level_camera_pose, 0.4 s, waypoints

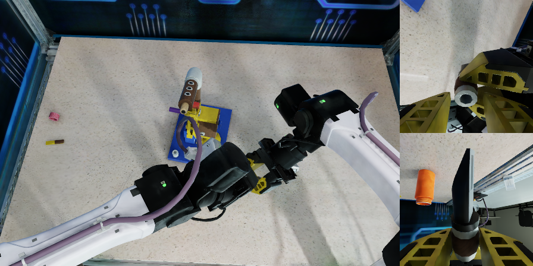R 108 646 190, -66 65 -37, 47 -1 -88, 27. L 91 629 179, 57 77 30, 68 -64 36, 35. Camera 826, 1 90 43, 100 -1 0
R527661297434565463547499412027 L523657295557577530568436536035

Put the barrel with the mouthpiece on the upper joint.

R527661297433565463547499412000 L516649292557576530568436536034
